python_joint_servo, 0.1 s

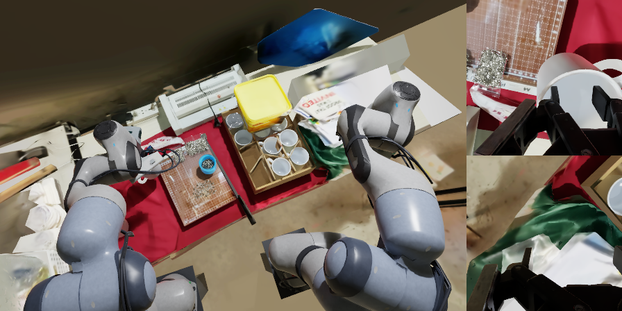R joints -15 -23 -28 -138 -13 117 4, 300 -561 280, 0 -1 -100, 64 77 -1, 88. L joints -1 -1 -2 -136 -3 135 -25, 490 213 170, -1 -4 -100, -40 92 -3, 43. Camera 61 -20 1200, 33 -11 -94, -31 -95 0
right.servo_j([-0.259, -0.408, -0.497, -2.411, -0.223, 2.050, 0.074])
right.gripper.move(0.088)
left.servo_j([-0.024, -0.024, -0.032, -2.374, -0.052, 2.352, -0.434])
left.gripper.move(0.043)

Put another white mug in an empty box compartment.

left.servo_j([-0.104, -0.110, -0.132, -2.389, -0.018, 2.288, -0.691])
left.gripper.move(0.083)
